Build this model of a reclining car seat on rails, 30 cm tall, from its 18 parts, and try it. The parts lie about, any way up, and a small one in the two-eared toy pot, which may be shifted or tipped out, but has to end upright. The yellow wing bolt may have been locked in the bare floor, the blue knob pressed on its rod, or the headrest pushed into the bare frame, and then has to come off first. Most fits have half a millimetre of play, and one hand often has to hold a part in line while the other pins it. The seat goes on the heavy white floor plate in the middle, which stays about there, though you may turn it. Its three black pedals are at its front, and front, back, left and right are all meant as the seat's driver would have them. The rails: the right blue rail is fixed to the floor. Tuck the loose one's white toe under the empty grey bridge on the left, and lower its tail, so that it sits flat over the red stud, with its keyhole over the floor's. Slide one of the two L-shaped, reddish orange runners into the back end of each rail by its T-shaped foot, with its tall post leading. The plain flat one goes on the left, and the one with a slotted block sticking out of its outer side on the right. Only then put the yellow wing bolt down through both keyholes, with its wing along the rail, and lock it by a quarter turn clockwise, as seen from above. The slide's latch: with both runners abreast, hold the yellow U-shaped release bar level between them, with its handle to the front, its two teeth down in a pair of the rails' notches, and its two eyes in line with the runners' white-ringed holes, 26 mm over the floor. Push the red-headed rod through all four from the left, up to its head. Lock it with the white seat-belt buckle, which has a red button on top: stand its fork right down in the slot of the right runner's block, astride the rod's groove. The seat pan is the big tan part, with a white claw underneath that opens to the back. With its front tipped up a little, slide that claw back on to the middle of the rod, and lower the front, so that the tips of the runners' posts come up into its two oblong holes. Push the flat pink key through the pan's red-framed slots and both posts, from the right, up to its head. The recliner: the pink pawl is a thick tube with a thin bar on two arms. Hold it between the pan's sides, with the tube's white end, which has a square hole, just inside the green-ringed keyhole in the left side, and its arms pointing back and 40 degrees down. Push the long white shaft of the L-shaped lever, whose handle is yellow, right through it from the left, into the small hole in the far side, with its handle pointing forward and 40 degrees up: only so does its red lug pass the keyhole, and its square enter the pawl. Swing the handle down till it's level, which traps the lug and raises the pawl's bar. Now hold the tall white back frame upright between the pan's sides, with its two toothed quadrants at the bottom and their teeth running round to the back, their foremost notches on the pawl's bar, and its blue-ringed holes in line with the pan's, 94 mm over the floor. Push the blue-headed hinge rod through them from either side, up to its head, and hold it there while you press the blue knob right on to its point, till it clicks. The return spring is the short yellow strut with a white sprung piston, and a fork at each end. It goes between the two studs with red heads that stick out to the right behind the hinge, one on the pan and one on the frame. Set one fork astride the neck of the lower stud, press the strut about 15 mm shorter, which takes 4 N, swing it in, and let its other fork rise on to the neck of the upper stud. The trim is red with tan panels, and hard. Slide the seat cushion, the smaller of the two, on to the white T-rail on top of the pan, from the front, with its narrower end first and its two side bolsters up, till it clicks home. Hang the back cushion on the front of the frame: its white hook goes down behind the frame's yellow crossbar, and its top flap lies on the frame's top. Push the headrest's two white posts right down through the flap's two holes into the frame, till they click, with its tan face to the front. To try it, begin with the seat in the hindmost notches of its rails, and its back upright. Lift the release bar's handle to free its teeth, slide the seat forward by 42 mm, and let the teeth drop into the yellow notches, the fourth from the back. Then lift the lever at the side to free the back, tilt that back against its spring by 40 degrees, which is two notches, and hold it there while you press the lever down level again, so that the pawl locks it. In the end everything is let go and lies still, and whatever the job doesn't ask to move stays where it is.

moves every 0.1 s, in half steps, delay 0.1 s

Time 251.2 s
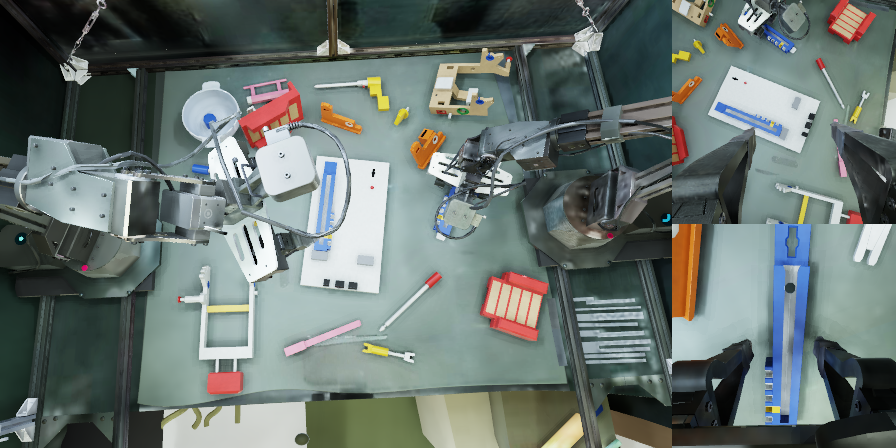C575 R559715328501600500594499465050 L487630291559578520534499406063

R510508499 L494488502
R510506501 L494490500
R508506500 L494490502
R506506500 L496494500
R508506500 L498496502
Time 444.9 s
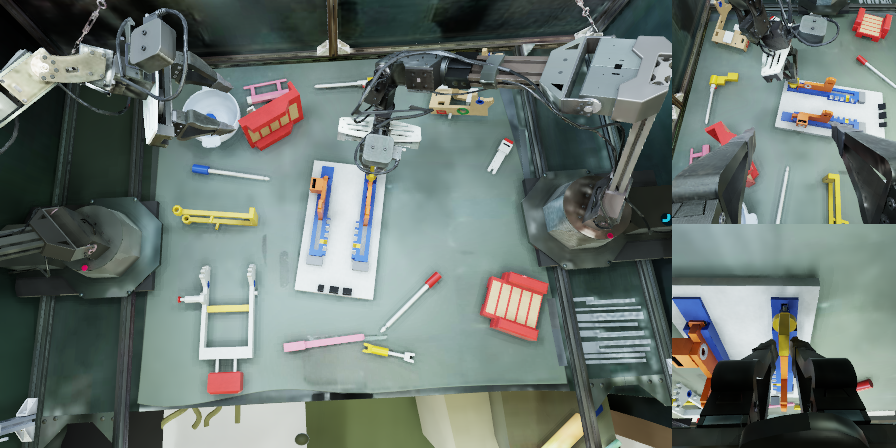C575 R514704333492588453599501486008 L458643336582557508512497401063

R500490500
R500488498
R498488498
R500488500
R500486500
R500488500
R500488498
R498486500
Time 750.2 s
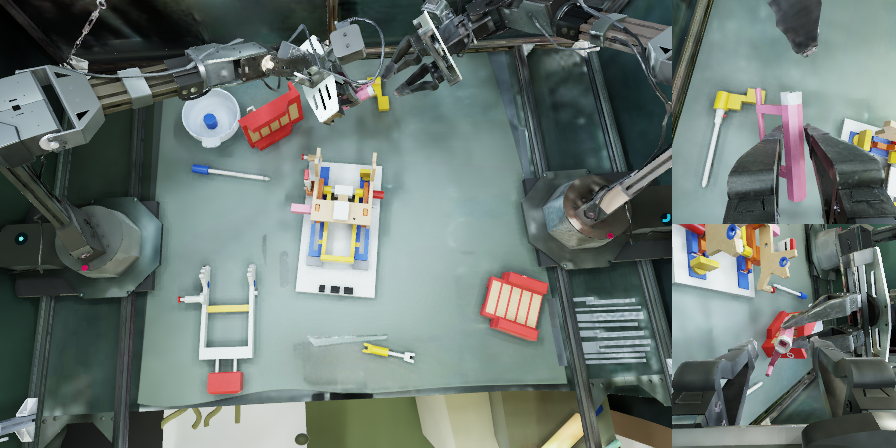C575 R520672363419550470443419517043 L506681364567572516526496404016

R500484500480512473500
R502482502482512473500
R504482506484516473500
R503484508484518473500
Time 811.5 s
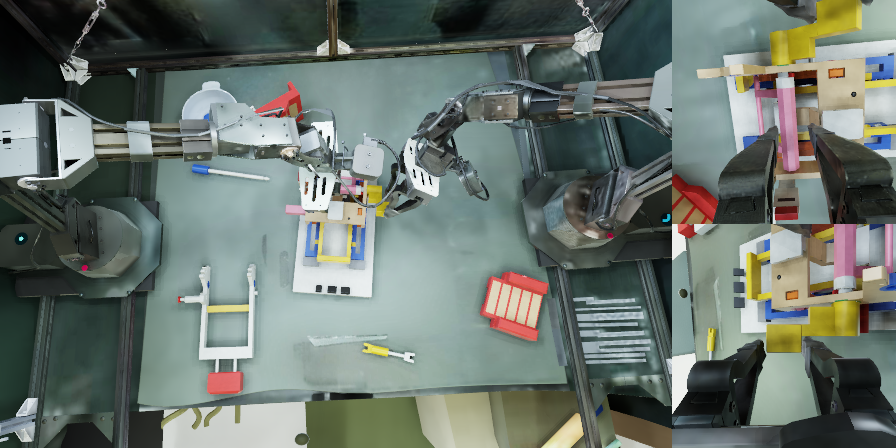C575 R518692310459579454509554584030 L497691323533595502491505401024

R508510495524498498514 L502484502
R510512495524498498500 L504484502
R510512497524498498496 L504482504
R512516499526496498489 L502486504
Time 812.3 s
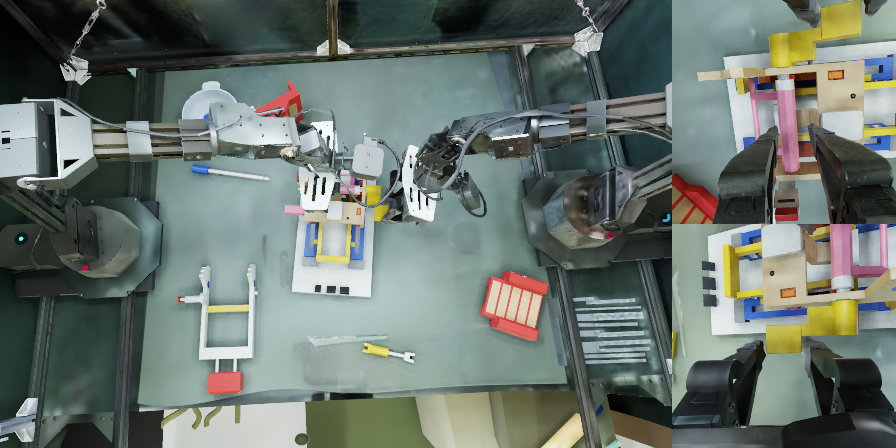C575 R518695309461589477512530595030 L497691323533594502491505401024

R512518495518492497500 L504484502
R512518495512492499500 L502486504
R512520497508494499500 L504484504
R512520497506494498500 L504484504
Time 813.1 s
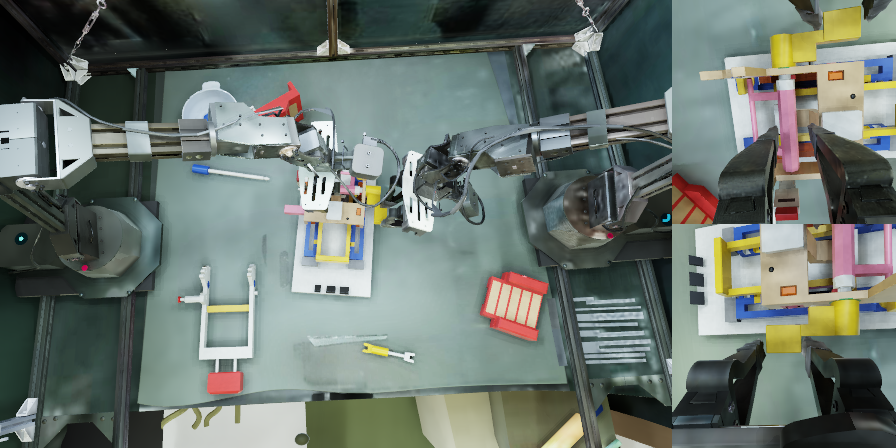C575 R517697309460590483512523597030 L497690323533594502491505401024

R512518499504494496500 L502490504
R512518499504494496500 L504488504
R514518499504494496500 L504488504
R514518499504494496500 L504490502
R514518499504494496500 L504488502
R512518499504494496500 L504488502
R512516499504494496500 L502490504
R514518499504494496500 L504490502
R512518499504494496500 L502490504
R512516499504494498500 L502490504
R512516499504494496500 L502490504
R514516499504494496500 L504488504
R514516499504494496500 L504490502
R514516499504494496500 L502492504
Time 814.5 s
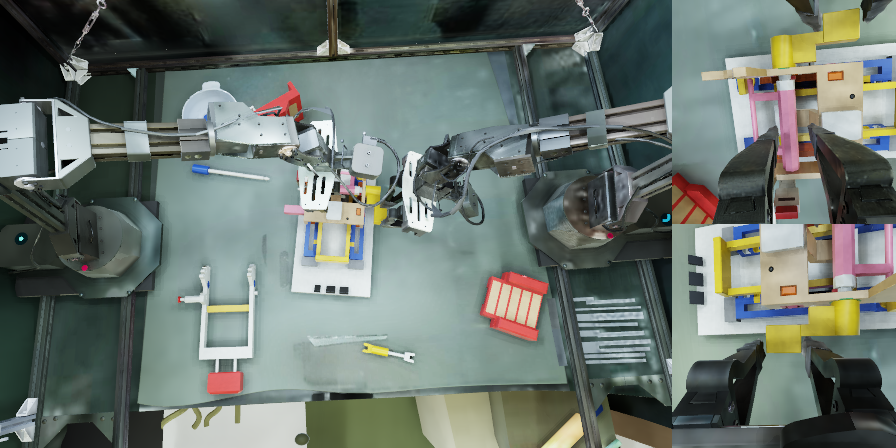C575 R517697309460590483512523597030 L497690323533594502491505401024

R514518499504494496500 L502492502
R512516499504494496500 L502492504
R512514499504494496500 L502494502
R514516499504494496500 L502494504
R514516499504494496500 L502494502
R514516499504494496500 L502494504
R514516499504494496500 L502496502
R512516499504494496500 L502496502
R514516499504494496500 L502496502
R514516499504494496500 L502496502
R514516499504494496500 L502496502
R514516499504494496500 L502496502
R514516499504494496500 L502496502
R514516499504494496500 L502496502
R512514499504494496500 L504496502
R512516499504494496500 L504496502
R514516499504494496500
R514516499504494496500
R514516499504494496500
R514516499504494496500
R512516499504494496500
R514518499504494496500
R514516499504494496511
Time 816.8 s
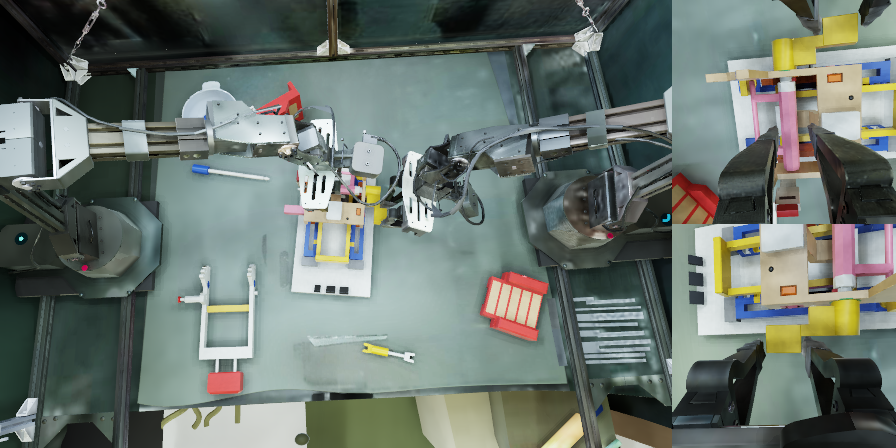C575 R517697309460590483512523597030 L497689323534594502491506401024

R514518499504494496511
R514518499504494496507
R514518501504496496500
R512516503504496496500
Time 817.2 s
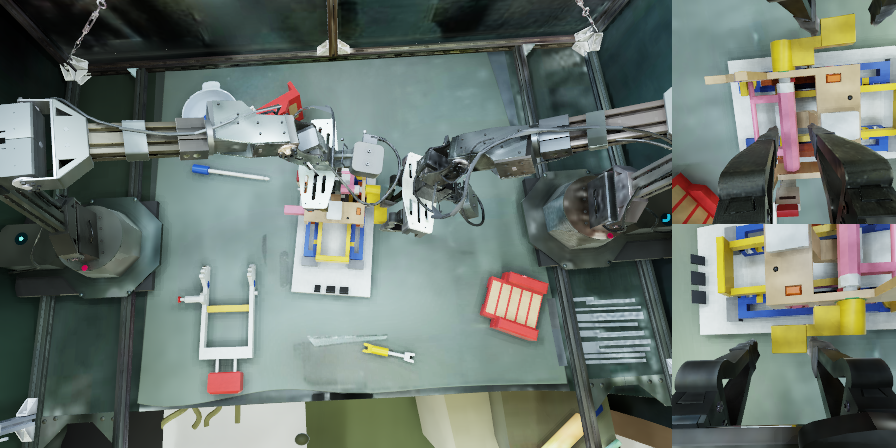C575 R517697308460590483511523597041 L497689323534594502491506401024

R514516505504496496500
R514516505504496496500
R514516503504494496500
R514516503504494496500
R514516503504496496500
R514516505504496496500
R514516503504494496500
R514516503506494496500
R514516503506494496500
R514516503504496496500
R514516503504496496500
R514516503504496496500
R514516505504496496500
R514516505504496496500
R514516503504496496500
R514516503504496496500
R514516503504496496500
R514516505504496496500
R514516505504496496500
R514516503504496496500
R514516503504496496500
R514516503504494496500
R514516505504496496500
R520514505504496496500
R526512504504494496500
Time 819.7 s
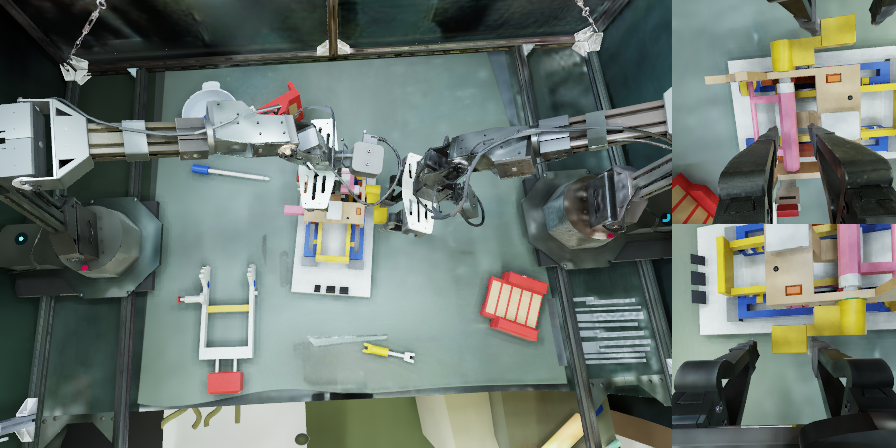C575 R517697308460590483511523597041 L497689323534594502491506401024

R532510506504496496500
R534510506504496496500
R536512506504496496500
R536512504504494494500
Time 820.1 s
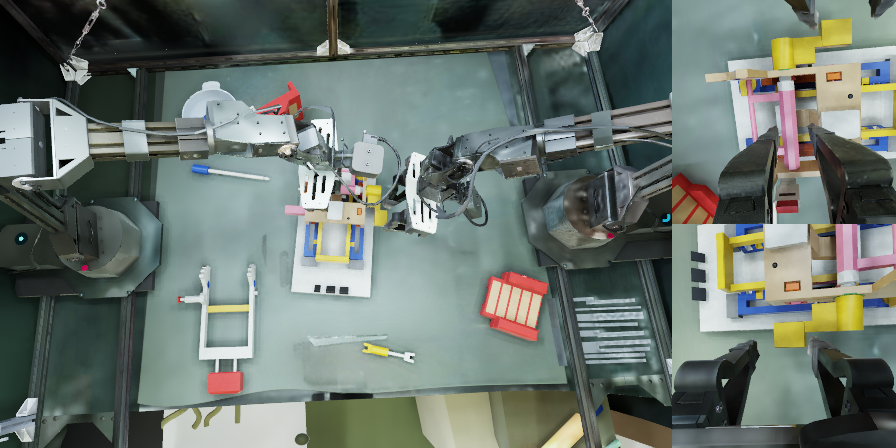C575 R519696308460590483511523597041 L497689323534594502491506401024

R536512506504494494500
R532514506504494494500
R528516506504494494500
R526516504504494494500
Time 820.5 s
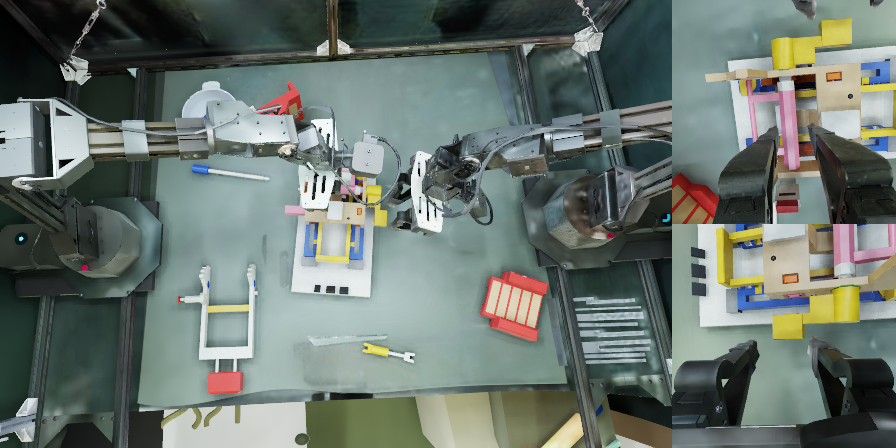C575 R521696309459590483511523597041 L497689323534594502491506401024

R524516503504494494500
R522514505504496494500
R524516505504496494500
R522514503504496496500
R522516503504494494500
R522516503504494494500
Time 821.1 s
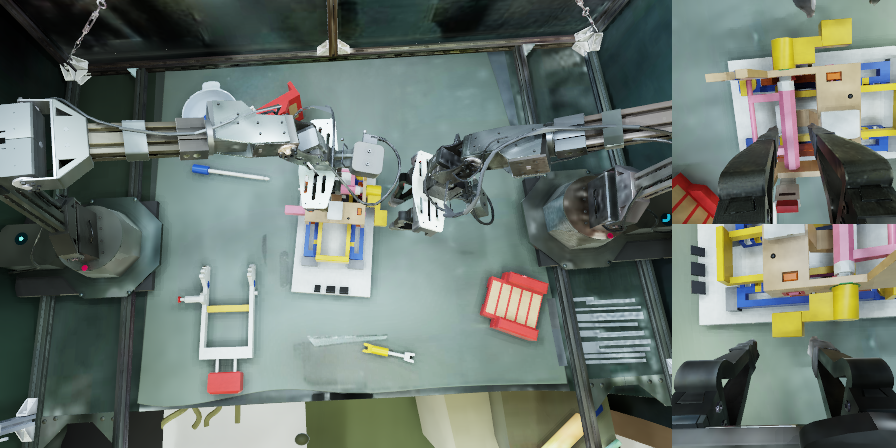C575 R521696309459590483511523597041 L497689323534594502491506401024

R520516503504496494500
R520516503502496494500
R520516503502496494500
R520514503504496494500
R522514503504494494500
R522516503504494494500
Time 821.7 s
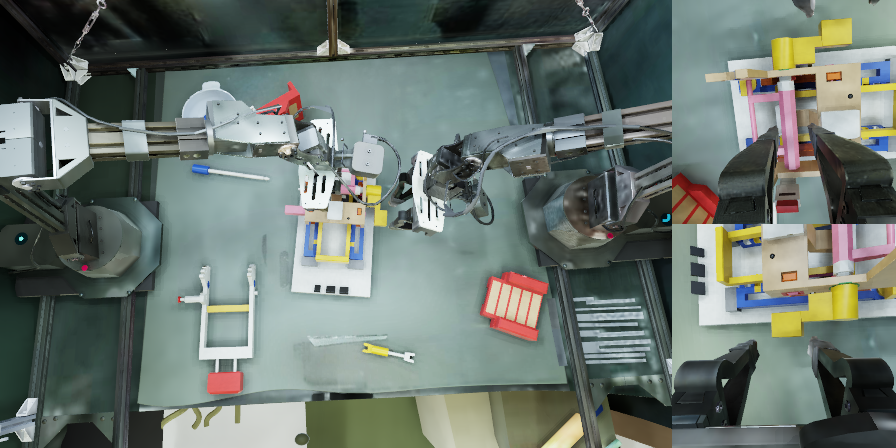C575 R521696309459590483511523597041 L497689323534594502491506401024

R520516503504494494500
R528508504504494494500 L500490498
R534500506504494494500 L498480498
R542500533511492491500 L493468480500502500500
R548506559517488489500 L488460461
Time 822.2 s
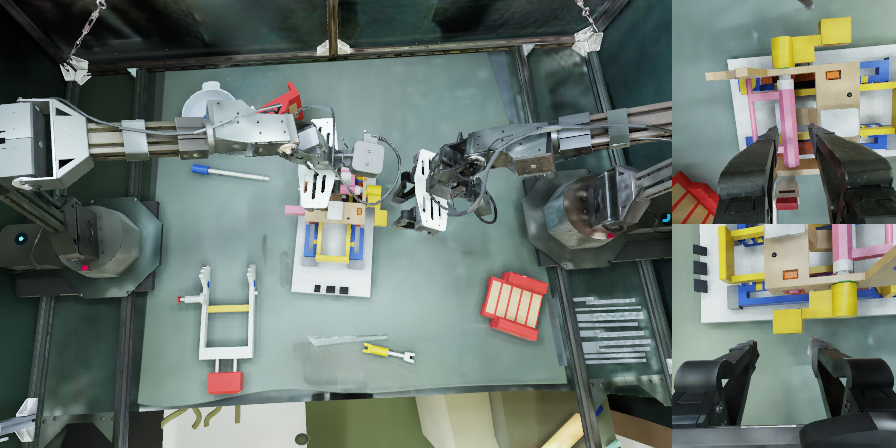C575 R523694310460590484510522597041 L496688323533595502492505400024

R545512579521486485500 L482466439498504500500
R543520585523486483500 L477480424498504502500
R537520582523486483500 L467496422498506506500
R523528576521486487466 L459510423498506506484
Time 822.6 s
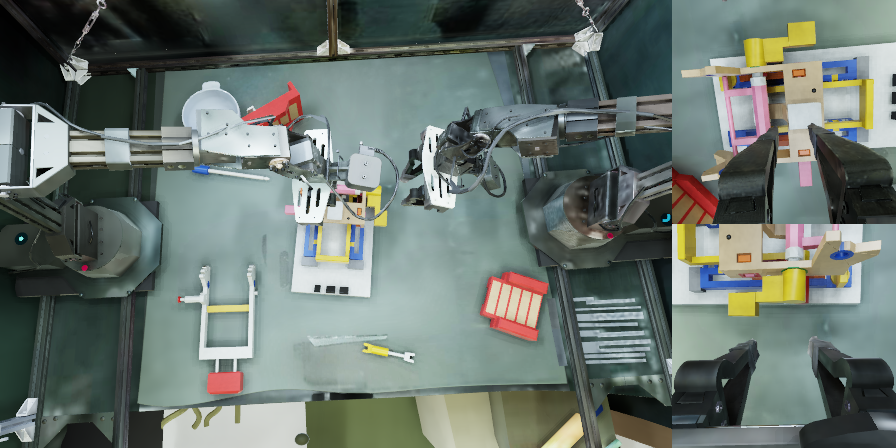C575 R528694324466594492506510599041 L494683312532595501491504401024

R514538569517488489466 L455518423498504506484
R508540557513490491480 L458520431498504506492
R493550542510494497500 L460532437498504506500
R480564531508496500500 L459546443498504506500
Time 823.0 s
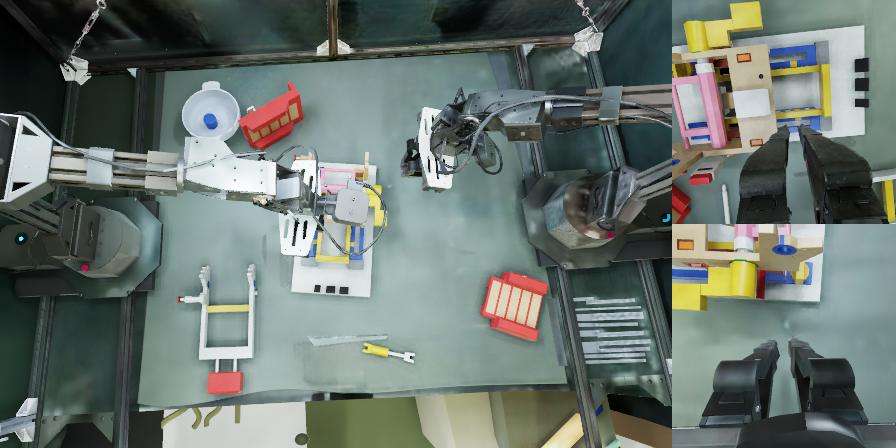C575 R527699333468595498503504600006 L488687300530596498489502401007

R475566522506498502500 L459550449
R483554517504498502500 L457552453
R489544511504498502500 L455558453500504504500
R493538510 L455560457500504506500
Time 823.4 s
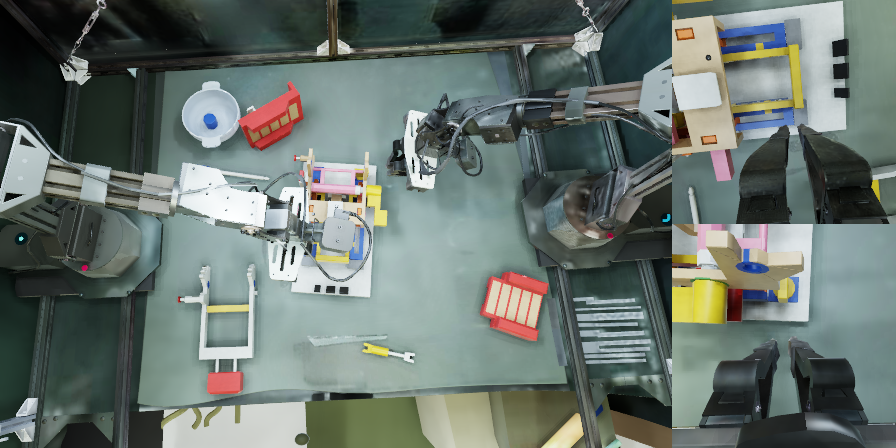C575 R521707336464593499505503600006 L482695292528596497488501401007

R502528506504496498500 L454554461500504506500
R510520503504494496500 L456550469500504504500
R514514503504494496500 L457546475502504504500
R516514501502494494500 L465538480
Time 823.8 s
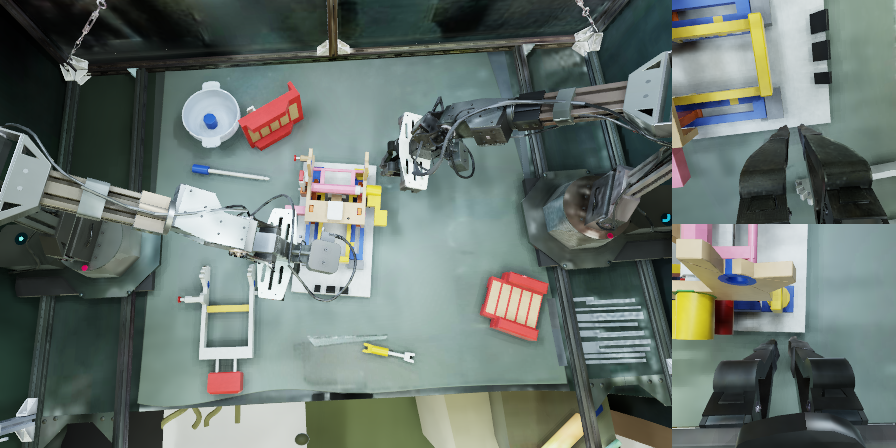C575 R519709337462592500506502600006 L476703286527596496487500401007

R516514499502492494500 L469530484500504504500
R518514499502494494500 L473526488500504506500
R516512499502494494500 L475524490500502506500
R518512501502494494500 L475522490
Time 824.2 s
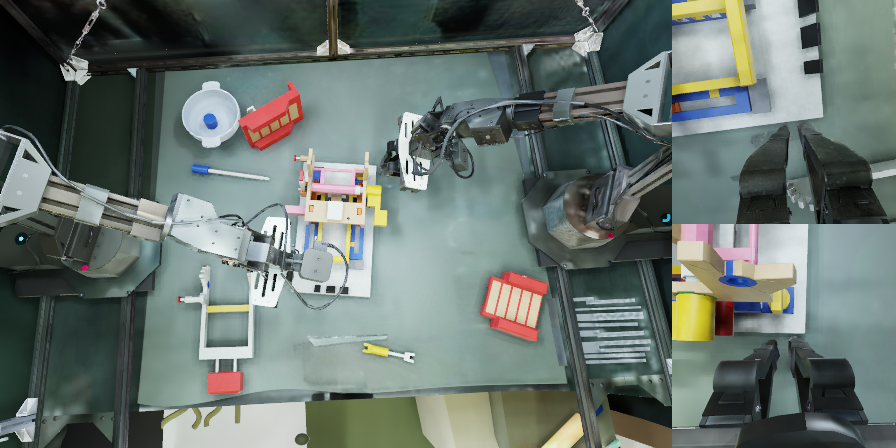C575 R519709337462592500506502600006 L474706284527596496486500401007

R518514499502494494500 L473524490
R516512501504494494500 L475524490
R516512501504494494500 L475524490
R518514499502494494500 L476522493502504504500
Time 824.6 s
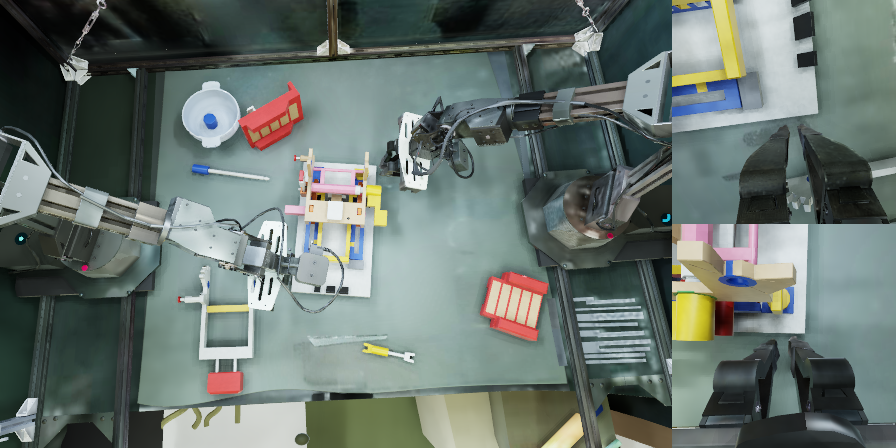C575 R519709337462592500506502600006 L472708283526596496487499401007

R518514497502494494500 L480518495502504504500
R518514499502494494500 L482514497502502506500
R518514499502494492500 L484512499
R518514499502494494500 L484512499
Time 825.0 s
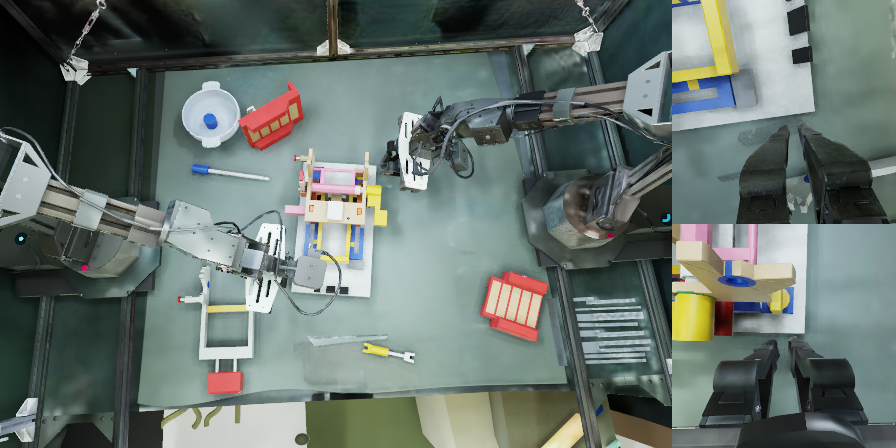C575 R519709337462592500506502600006 L471708282526596496486499401007

R518514501502494494500 L486514499
R518514499502494494500 L488512499
R518514499502494494500 L488512499
R518514499502494494500 L488512499
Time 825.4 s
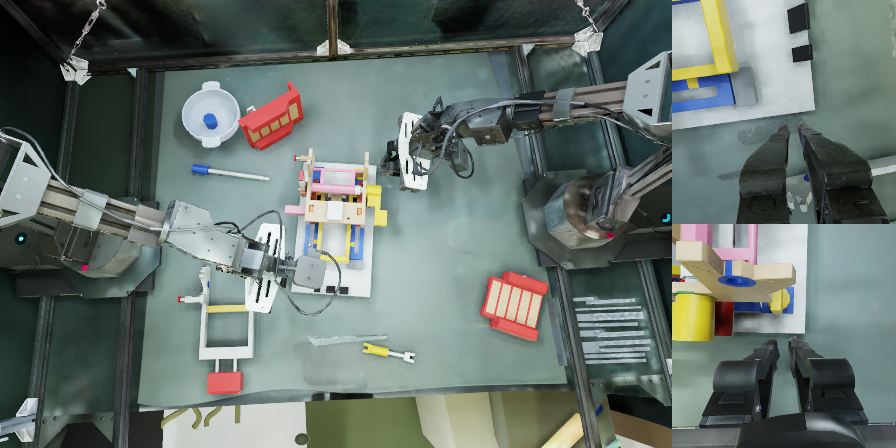C575 R519709337462592500506502600006 L471708282526597496486499401007

R518514499502492492500 L488512499
R518514501504492494500 L486512499
R518514501504494494500 L488510499
R518514499502494494500 L490508499
R520514497502494492500 L492508500
R518514499502494492500 L492508500
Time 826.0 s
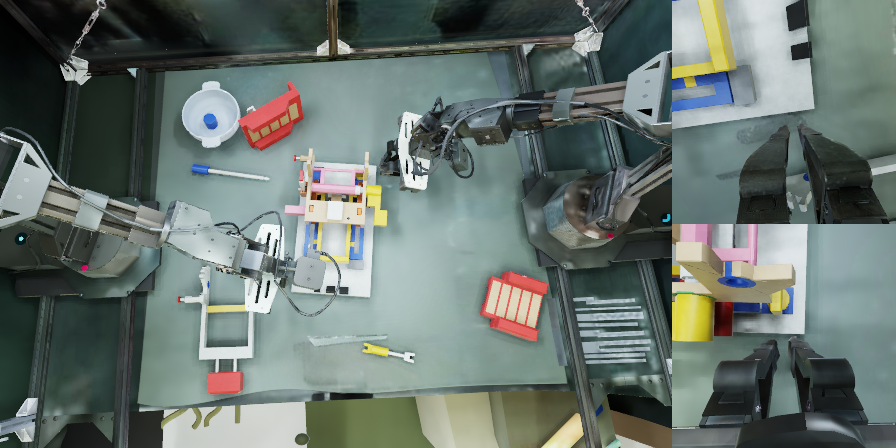C575 R519709337462592500506502600006 L471709282525597496486499401007

R518514499502494494500 L492506500
R518514499502494494500 L492508500
R516514499502494494500 L492506500
R518514499502494494500 L492506500
R516512499502494494500 L492506501
R518514499502494494500 L492506501
R518514499502494494500 L492506500
R518514499502494494500 L492506501
R518514499502494492500 L494504500
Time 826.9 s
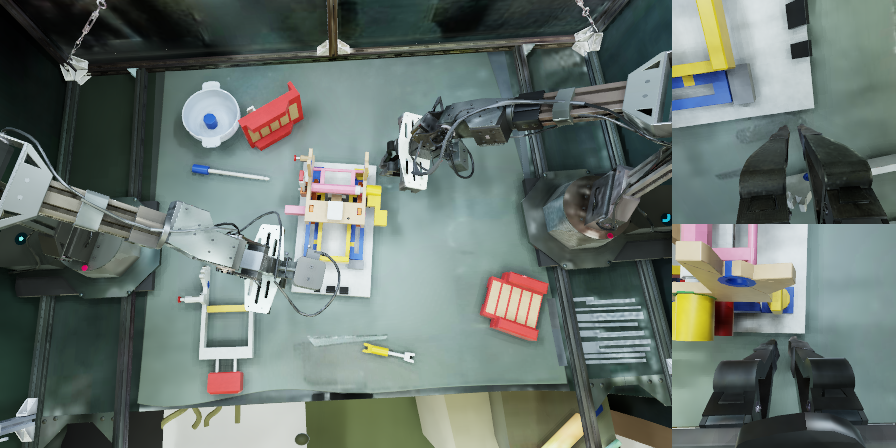C575 R519709337462592500506502600006 L471709282525597496486499401007

R518512499502494494500 L494504500
R518514501502494494500 L492506501
R516514501504494494500 L494504500
R518514501504492494500 L494504500
R518514501502492494500 L494504500
R518514499502494494500 L494504500
R518514499502496494500 L492506500
R518514499502494492500 L494504502
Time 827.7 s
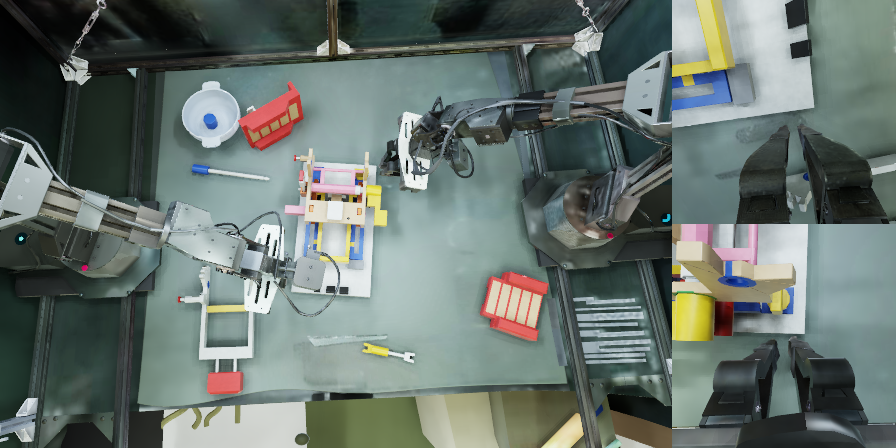C575 R519709337462592500506502600006 L470709282524597496485499401007

R518512497502494494500 L496504500
R518514497502494494500
R516514499502494494500 L496502500
R518512499502494494500
R518514499502494494500
R518514499502494494500
R518514499502494494500 L498504502
R518512499502494494500
R520516499502494492500
R518514499502494494500
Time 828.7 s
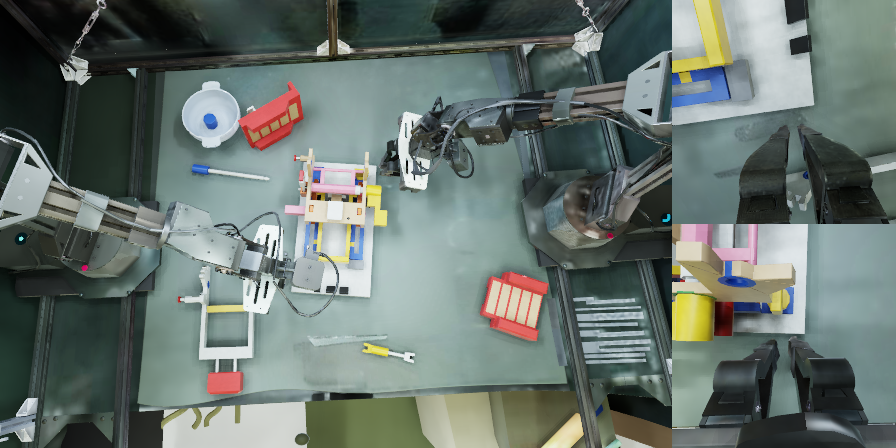C575 R519709337462592500506502600006 L470710282524597496485499401007

R518512501502494494500
R518514499502494494500
R518514499504494494500
R518514499502494494500
R518522499504492492500 L500504500
R520528499505492490500 L500510498
R520534497505492490500 L500516500
R518536497505492490500 L502516498
R518532497503492490500 L500514500
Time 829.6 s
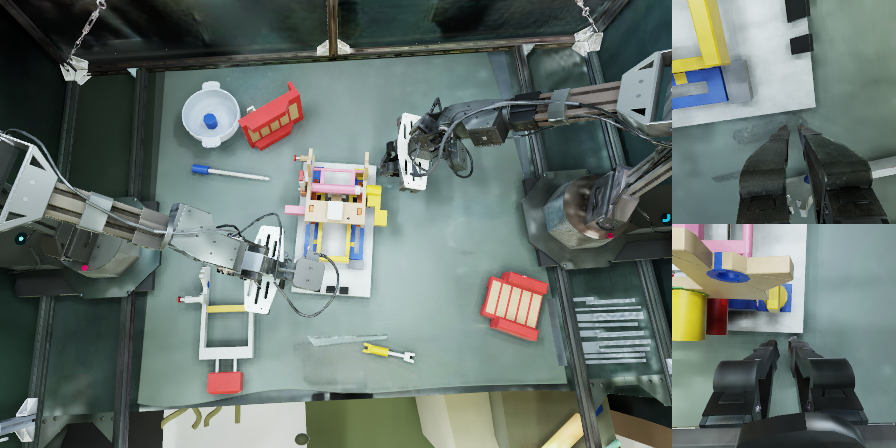C575 R519712338463593501505501600006 L470712282524597496485499401007

R518532493503490490500 L502510498
R516528495502490492500 L504510498
R512524495504490494500 L504508500
R512524495504492494500 L506506498
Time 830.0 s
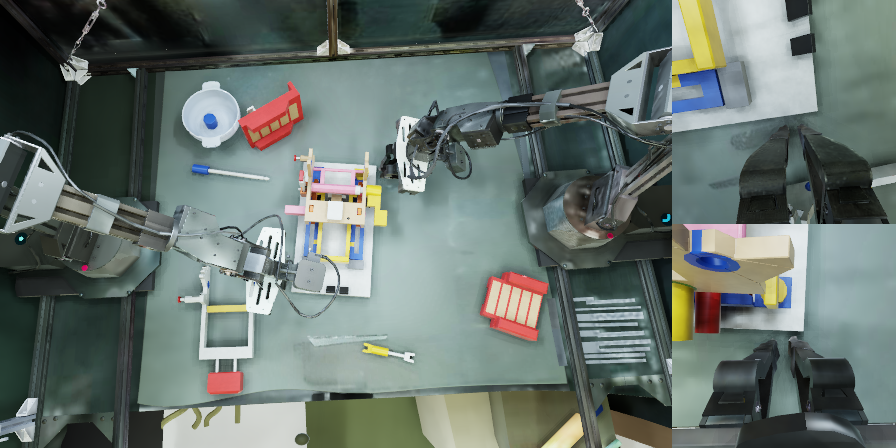C575 R520715338465594501504501600006 L470714282524597496485500401007

R510522495502492494500 L506504500
R512518495502492494500 L506502498
R512516495502492494500 L508498500
R512512495502492494500 L506498500
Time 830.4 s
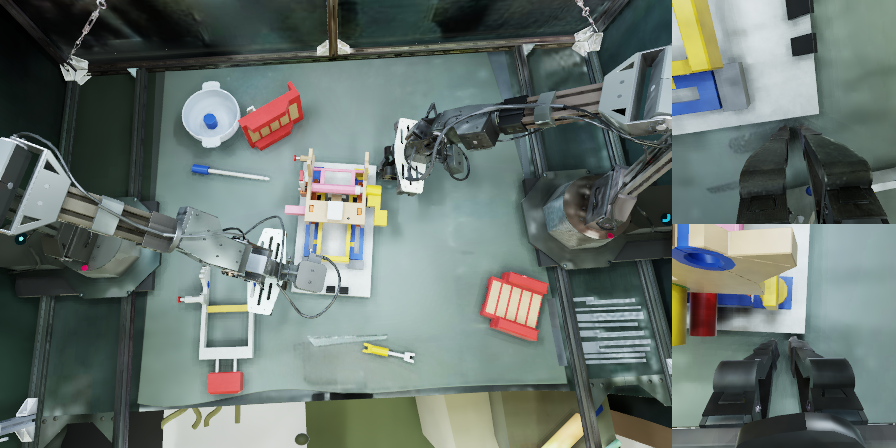C575 R519716338465594501504501600006 L470715282523597496485500401007

R514510497502492494500 L506496498
R514510495502492494500 L506496498
R514512495502492494500 L506496500
R514510495502492494500 L506496500
R514510495502492494500 L508494500
R516510495502492494500 L506496498
R514510495504492496500 L506496498
R516510495504492496500 L506496500
R514512495502492494500 L506494498
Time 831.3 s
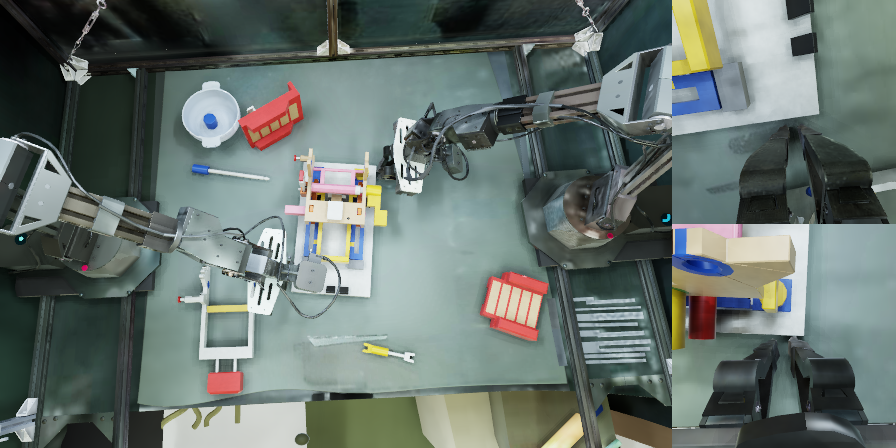C575 R519716338465594501504500600006 L470715282523597496485500401007

R516512495502492494500 L506494498
R516512493502492494500 L508494499
R516512493502492494500 L506496498
R516512495502492494500 L506494498
R518512495502492494500 L506496498
R512512493502492494500 L510496499
R508514495502492494500 L516496499
R506512498502490494500 L520494495
R506512498502488494500 L522492493498496498500
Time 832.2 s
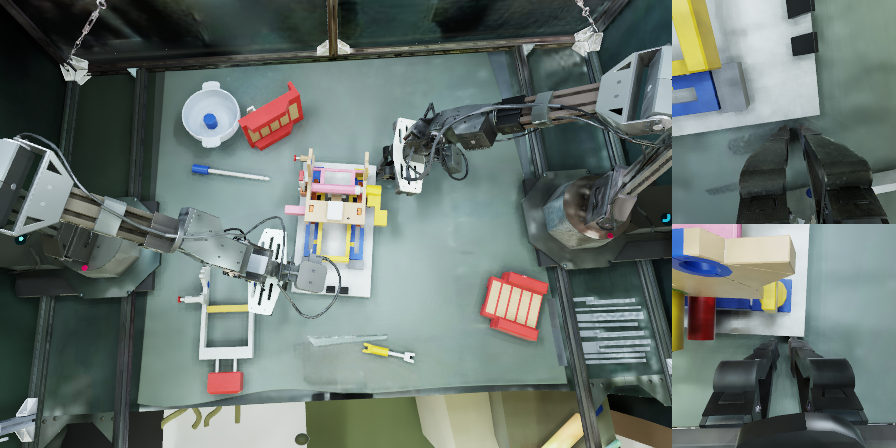C575 R519716338466594501504501600006 L471716282522597496485500401007

R502510504502484496500 L527492492498494498500
R500510508502482496500 L531492490498490496500
R499510510502482496500 L535492488498490496500
R497510514502482496500 L539492484500490496500
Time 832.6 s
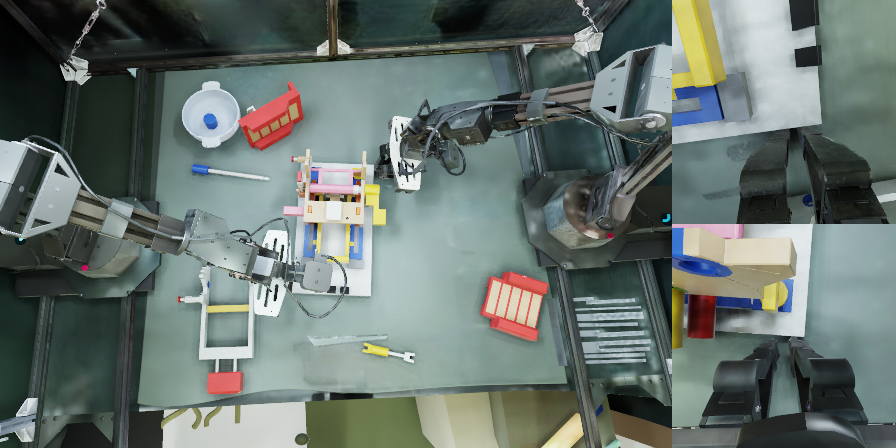C575 R517716339466594498497501600006 L473716281522597497490499400006

R495510514502480496500 L545492483500490496500
R495510514502478496500 L549490483500490494500
R500500500500500500500 L500500500500500500500
R500500500500500500500 L500500500500500500500
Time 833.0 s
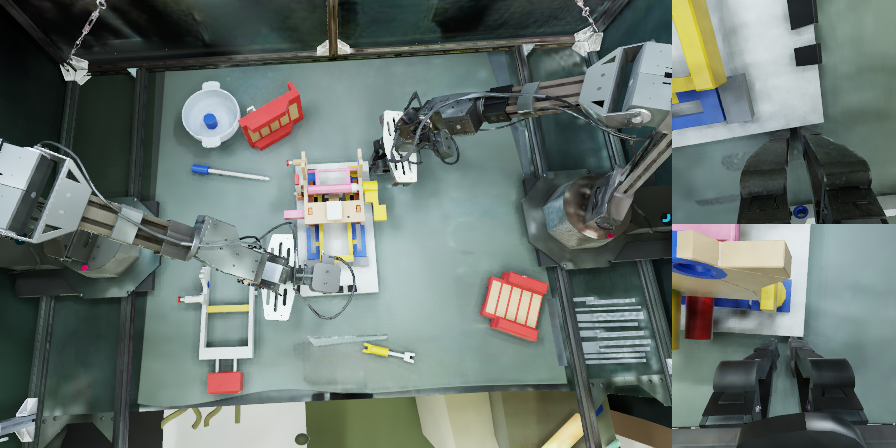C575 R514716342466594496492502600006 L475716280521598498494500400006

R504502498 L498500500
R506502498502492498500
R506502496504492498500 L498498504
R504502496504492498500
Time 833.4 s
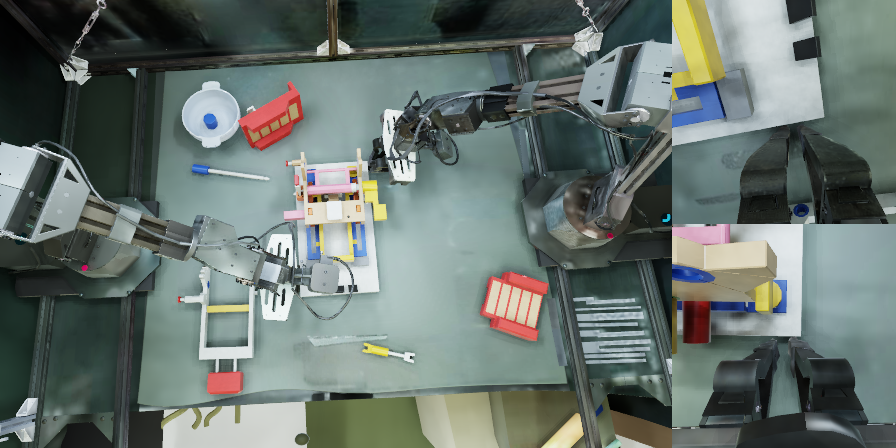C575 R514716342465594496494502600006 L475716280522598498494499400006

R506502496504492498500
R504498496504494500500 L498492500498498496500
R504496492506496500500 L502484500496498494500
R504496492506496500500 L502482500498500494500
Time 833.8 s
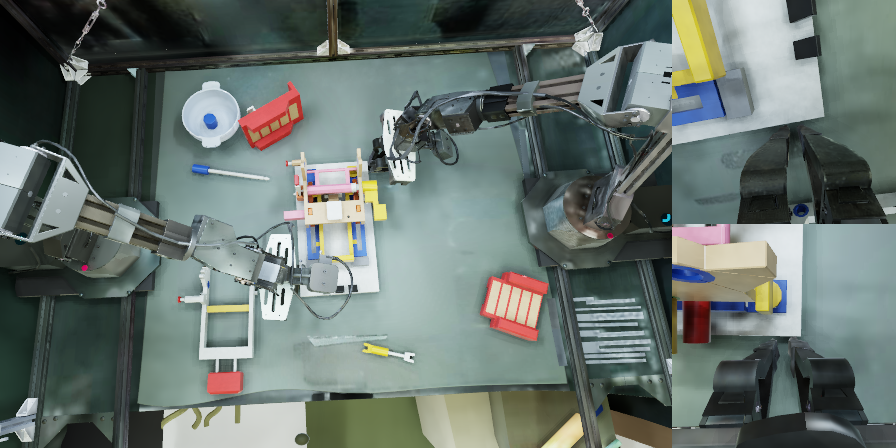C575 R514716342465594496494502600006 L474716280523597498495499400006

R506496492506494500500 L504484500
R502496494504490498500 L514484499
R496496496504488498500 L520486499498498496500
R494496498504484498500 L526486496498494496500
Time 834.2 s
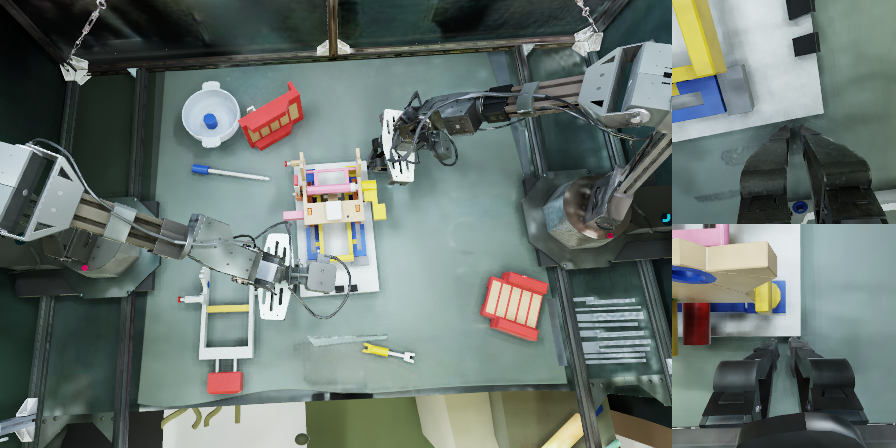C575 R513716342465594497494502600006 L474715280523597497495499400006

R492498501504482500500 L532484494498492496500
R494500504504482500500 L532488494500492498500
R494502504504484498500 L535488492500494498500
R498502502504488498500 L532486494500496494500
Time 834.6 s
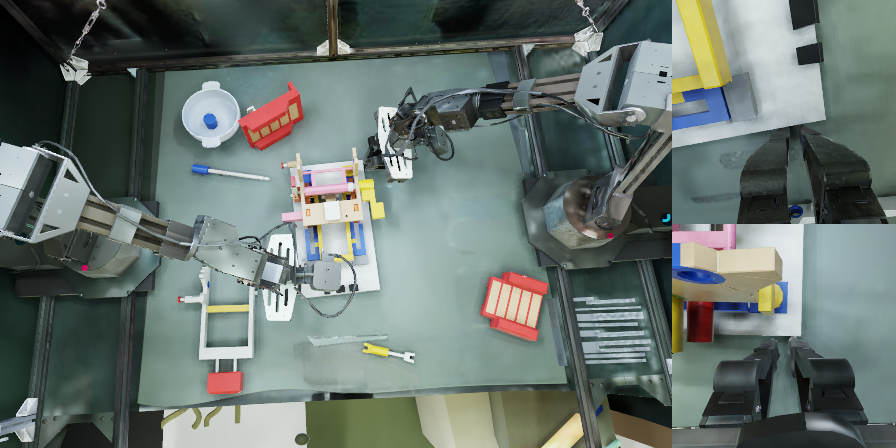C575 R511715343464593495488501599006 L476715279522598499500498400006

R502506502502488496500 L532486494500496494500
R502508502502486496500 L536484494499496492500
R504508502502486496500 L536484494498496494500
R502508502502486496500 L536484494498496494500
